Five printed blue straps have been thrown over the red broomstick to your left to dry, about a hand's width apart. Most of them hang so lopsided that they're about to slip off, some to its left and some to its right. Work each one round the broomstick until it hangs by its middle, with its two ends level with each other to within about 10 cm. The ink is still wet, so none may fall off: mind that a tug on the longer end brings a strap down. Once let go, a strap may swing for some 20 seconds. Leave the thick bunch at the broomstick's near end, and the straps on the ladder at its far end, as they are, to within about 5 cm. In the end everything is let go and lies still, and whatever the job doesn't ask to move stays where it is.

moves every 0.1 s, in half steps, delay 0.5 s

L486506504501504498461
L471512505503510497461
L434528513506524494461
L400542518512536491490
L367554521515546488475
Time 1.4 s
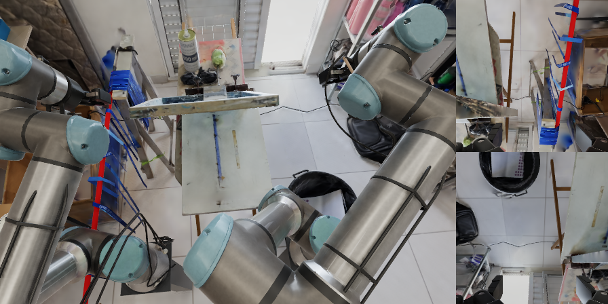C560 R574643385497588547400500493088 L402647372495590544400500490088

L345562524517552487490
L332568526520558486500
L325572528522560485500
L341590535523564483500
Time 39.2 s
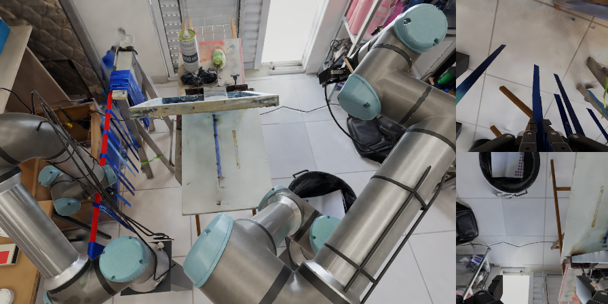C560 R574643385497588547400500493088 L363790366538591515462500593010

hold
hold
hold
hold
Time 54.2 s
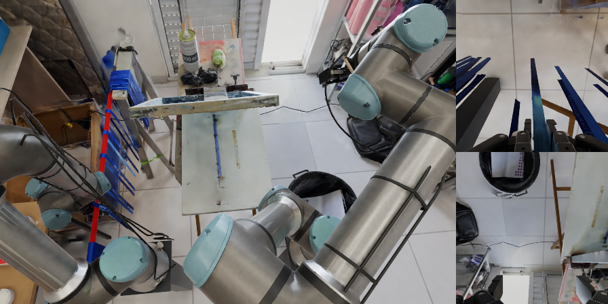C560 R574643385497588547400500493088 L365778339534594503493500600011

L496492501
L494482500
L485460501
L478438501
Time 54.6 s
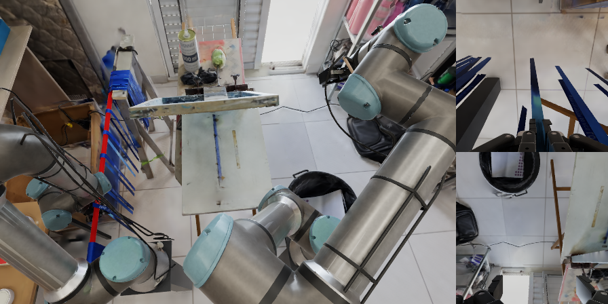C560 R574643385497588547400500493088 L365779338534594503493500600011

L476420502
L478406503
L487400502
L495398502
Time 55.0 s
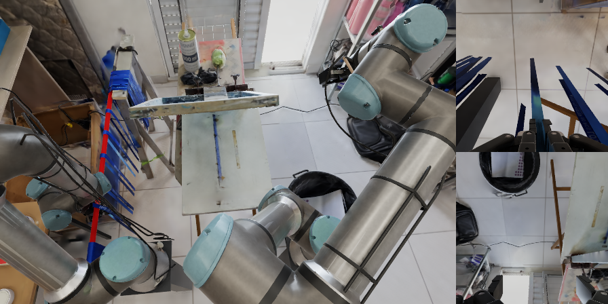C560 R574643385497588547400500493088 L365778338535594502493500600011

L501412503
L506428502
L506450502
L505470504
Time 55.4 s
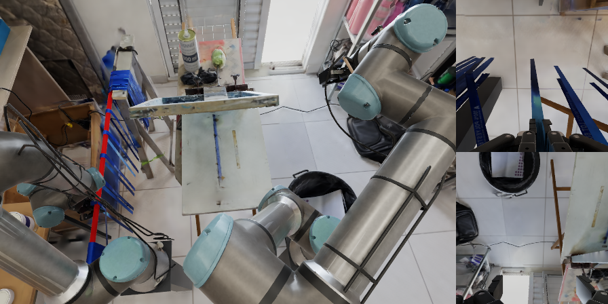C560 R574643385497588547400500493088 L362767338535594502493500600011

L503482503
L501490504
L499494504
L499496504
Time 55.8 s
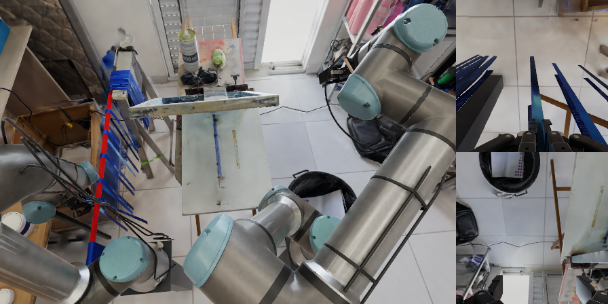C560 R574643385497588547400500493088 L363758338534594502493500600011

L499496504
hold
hold
hold
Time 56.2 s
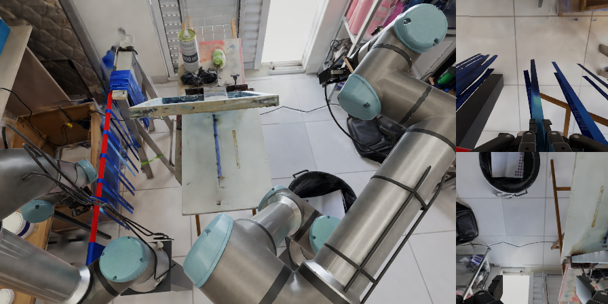C560 R574643385497588547400500493088 L363757338534594502493500600011

hold
hold
hold
hold
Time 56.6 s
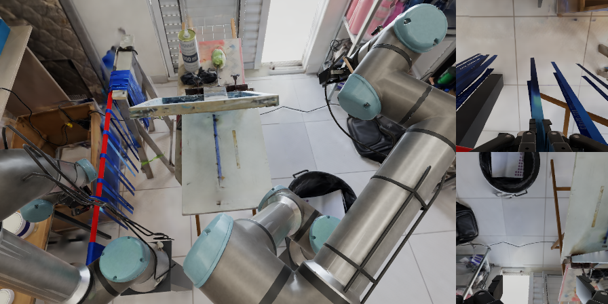C560 R574643385497588547400500493088 L363756339534594503493500600011

hold
hold
hold
hold
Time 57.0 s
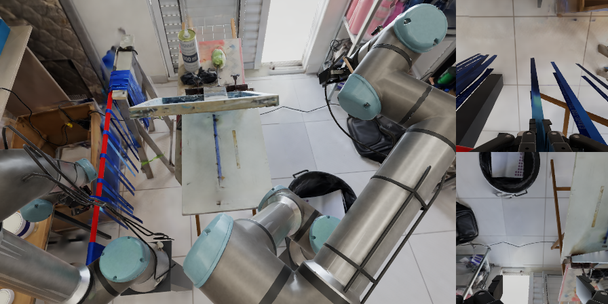C560 R574643385497588547400500493088 L363756339534594503493500600011

hold
hold
hold
hold
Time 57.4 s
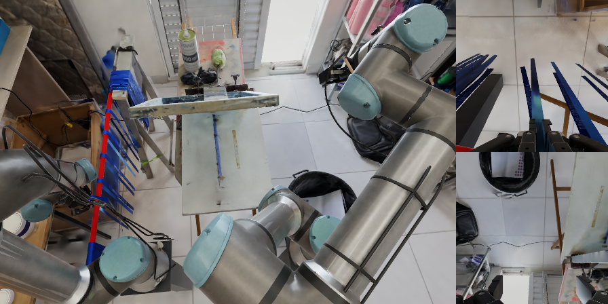C560 R574643385497588547400500493088 L363756339534594503493500600011

hold
hold
hold
hold
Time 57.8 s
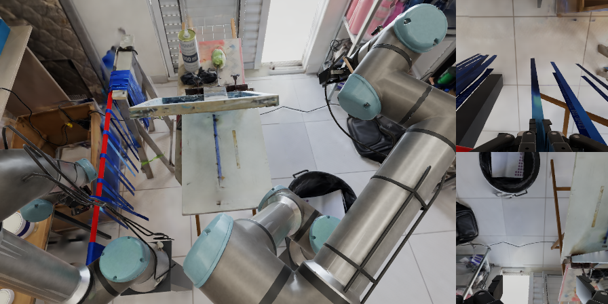C560 R574643385497588547400500493088 L363756339534594503493500600011

hold
hold
hold
hold
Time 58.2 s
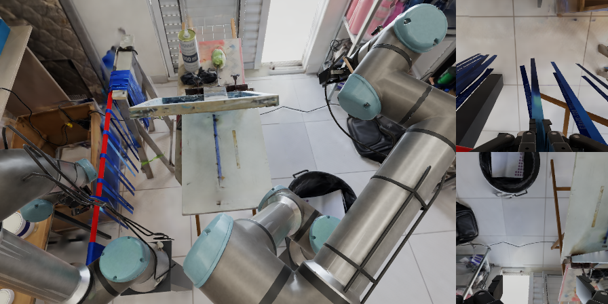C560 R574643385497588547400500493088 L363756339534594503493500600011

hold
hold
hold
hold
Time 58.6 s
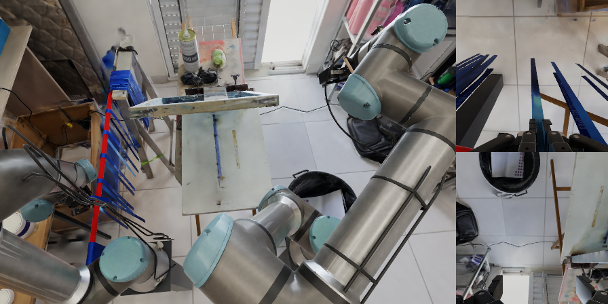C560 R574643385497588547400500493088 L363756339534594503493500600011

hold
hold
hold
hold
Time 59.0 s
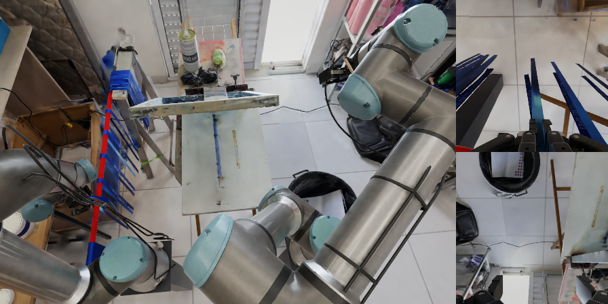C560 R574643385497588547400500493088 L363756339534594503493500600011

hold
hold
hold
hold
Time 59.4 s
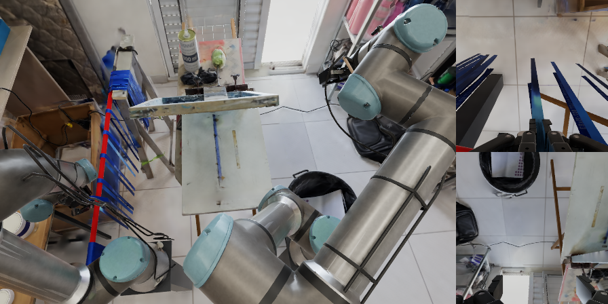C560 R574643385497588547400500493088 L363756339534594503493500600011

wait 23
L500500500500500500539
L500500500500500500539
L500500500500500500539
L500500500500500500539
L494486498500500500528
L490472499500500500514
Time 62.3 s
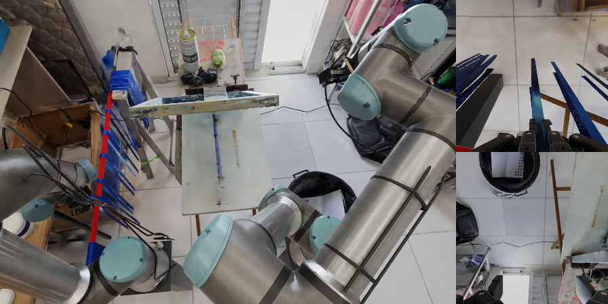C560 R574643385497588547400500493088 L363756339534594503493500600011

L477436498
L466404499
L457374502
L454352505
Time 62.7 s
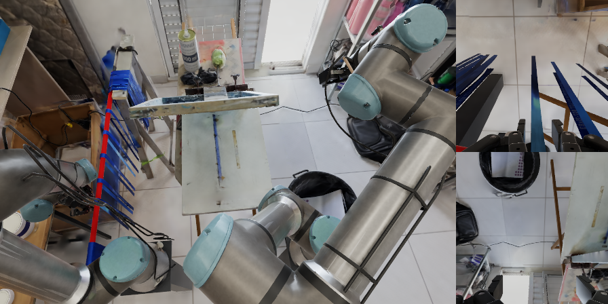C560 R574643385497588547400500493088 L363756339534594503493500600049

L455350508
L459354509
L468380508
L476406507
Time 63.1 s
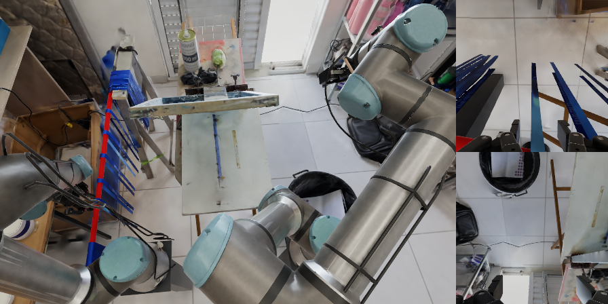C560 R574643385497588547400500493088 L360748339534594502493500600049

L483438505
L490462503
L495480502
L497490501
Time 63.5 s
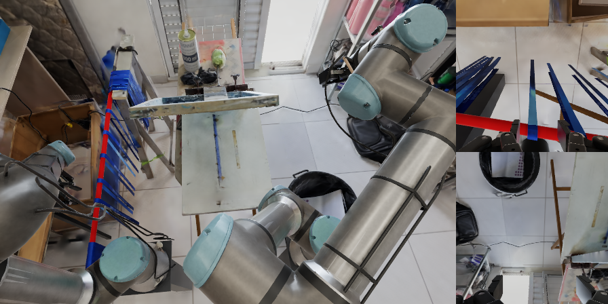C560 R574643385497588547400500493088 L354731340534594503493500600049

L500496500
hold
hold
hold
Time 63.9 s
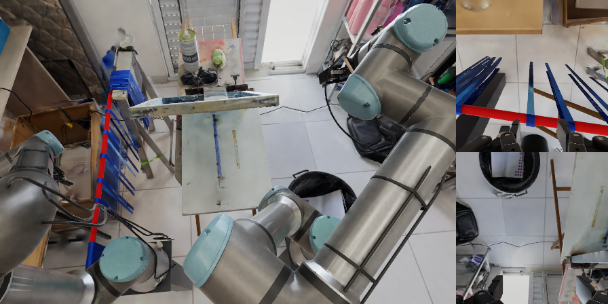C560 R574643385497588547400500493088 L353723340534594503493500600049

hold
hold
hold
hold
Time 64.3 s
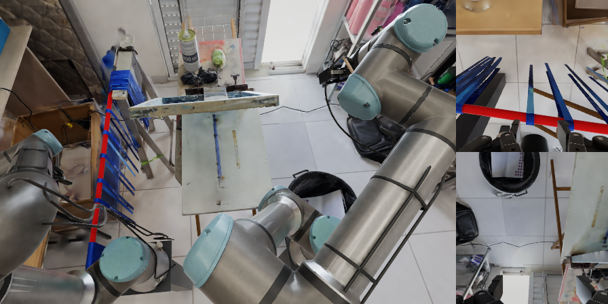C560 R574643385497588547400500493088 L353723340534594503493500600049

hold
hold
hold
hold
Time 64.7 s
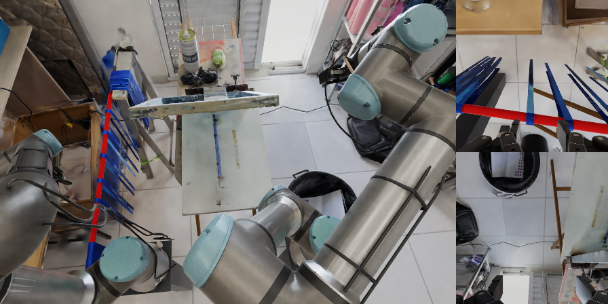C560 R574643385497588547400500493088 L353723340534594503493500600049

hold
hold
hold
hold
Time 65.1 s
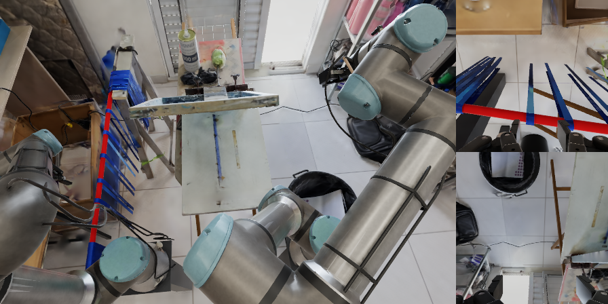C560 R574643385497588547400500493088 L353723340534594503493500600049

hold
hold
hold
